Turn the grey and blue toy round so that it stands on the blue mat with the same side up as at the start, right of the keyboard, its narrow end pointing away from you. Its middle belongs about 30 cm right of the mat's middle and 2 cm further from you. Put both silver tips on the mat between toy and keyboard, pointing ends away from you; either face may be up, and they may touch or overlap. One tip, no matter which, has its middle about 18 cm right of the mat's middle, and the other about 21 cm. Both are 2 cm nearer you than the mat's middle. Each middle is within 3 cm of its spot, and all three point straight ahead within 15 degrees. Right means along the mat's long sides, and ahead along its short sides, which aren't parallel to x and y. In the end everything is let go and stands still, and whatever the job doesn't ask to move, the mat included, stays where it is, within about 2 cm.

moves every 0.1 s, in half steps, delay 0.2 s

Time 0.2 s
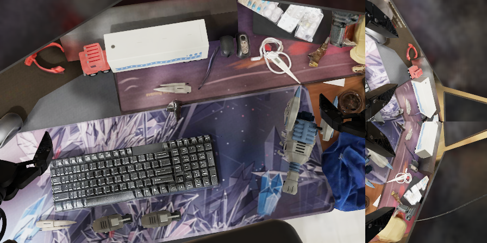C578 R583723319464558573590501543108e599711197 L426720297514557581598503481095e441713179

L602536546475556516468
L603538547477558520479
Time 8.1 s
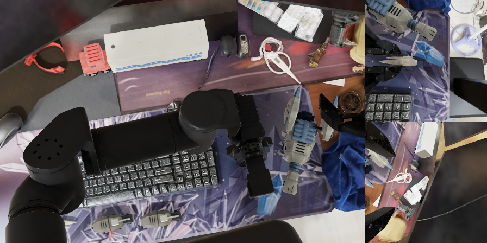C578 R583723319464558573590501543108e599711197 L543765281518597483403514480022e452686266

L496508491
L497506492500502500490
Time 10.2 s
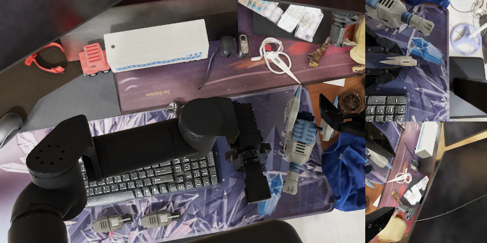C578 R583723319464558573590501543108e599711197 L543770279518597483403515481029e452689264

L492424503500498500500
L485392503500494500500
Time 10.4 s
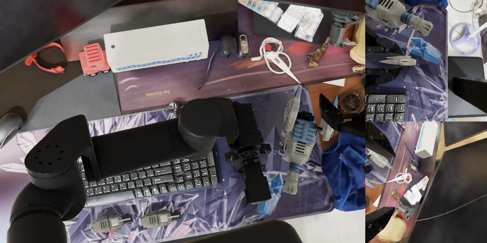C578 R583723319464558573590501543108e599711197 L543768278518597482403514481029e451689264

L445408493503482501500
L406440481501470502500
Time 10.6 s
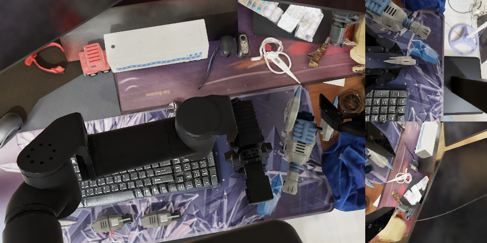C578 R583723319464558573590501543108e599711197 L541760278517597481403513479029e448687265

L382474470499464503500e380508438
L380490464499462503500
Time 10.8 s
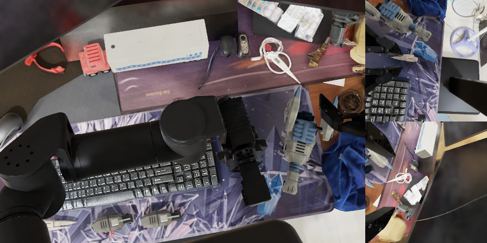C578 R583723319464558573590501543108e599711197 L534751277518597484405513471029e440686263

L377500459497460502500
L377498462497460502500
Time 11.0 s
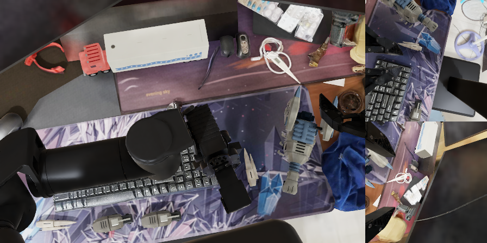C578 R583723319464558573590501543108e599711197 L522749275519597487410512458029e427686256

L378498463497460502500
L379498465497460502500
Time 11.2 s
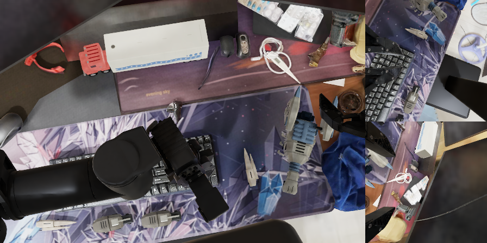C578 R583723319464558573590501543108e599711197 L508749271520597488417510445029e416685247

L377500466497460502500
L377500466497460502500
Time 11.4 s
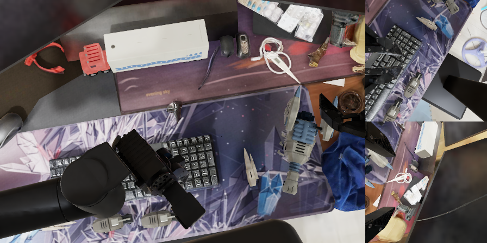C578 R583723319464558573590501543108e599711197 L496749267520597490426509433029e405682237

L376500464498460504500
L374498465498460504500
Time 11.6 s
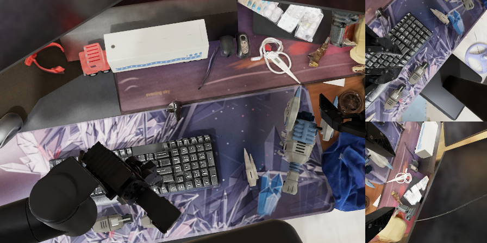C578 R583723319464558573590501543108e599711197 L483749264521597492437507423029e397676225

L374498465495460503500
L374498468495460503500
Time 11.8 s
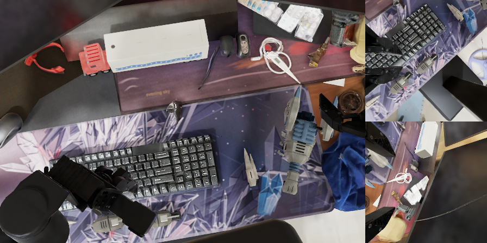C578 R583723319464558573590501543108e599711197 L470749260521598494449506414029e391667213

L372500469497458502500
L369502469497458502500
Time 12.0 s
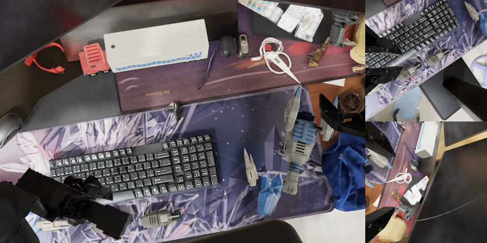C578 R583723319464558573590501543108e599711197 L457749256521598495462504408029e388656203

L371518468495460503500
L378532470495462503500e512436468
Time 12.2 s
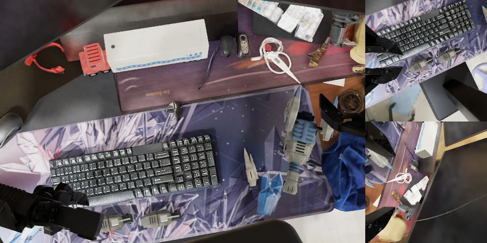C578 R583723319464558573590501543108e599711197 L445749253522597497476503403029e387645194

L414554478497472502500e502476499
L446572483498484504500
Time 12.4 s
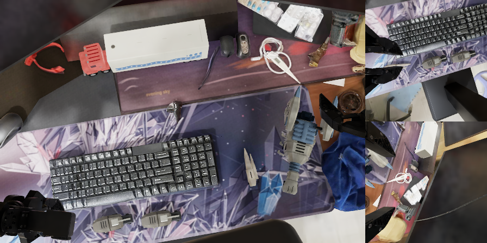C578 R583723319464558573590501543108e599711197 L432751250522598499490501400029e388638188

L482558490499494498500
L494540494
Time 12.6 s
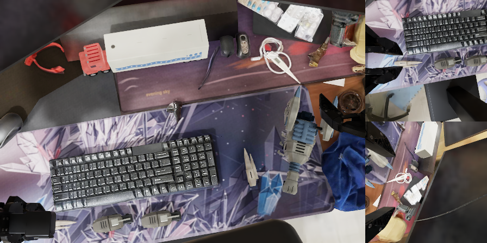C578 R583723319464558573590501543108e599711197 L424757248521598500499500400029e389636188

L498518501
L502506499
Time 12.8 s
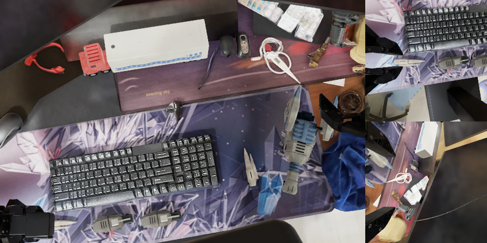C578 R583723319464558573590501543108e599711197 L422762247521598500501500400029e388639190

hold
hold
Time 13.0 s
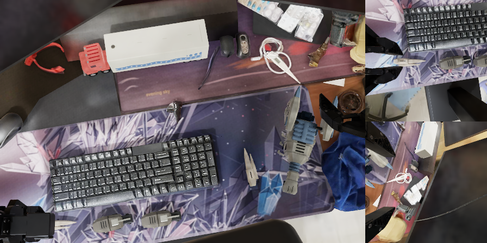C578 R583723319464558573590501543108e599711197 L422764247521598500501499400029e388640190

L503504501501500502511
L504510499501502502511
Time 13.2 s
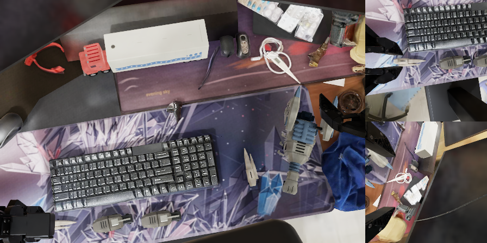C578 R583723319464558573590501543108e599711197 L422764247521598500501499400029e388640190

L508510497500504500508
L506510498
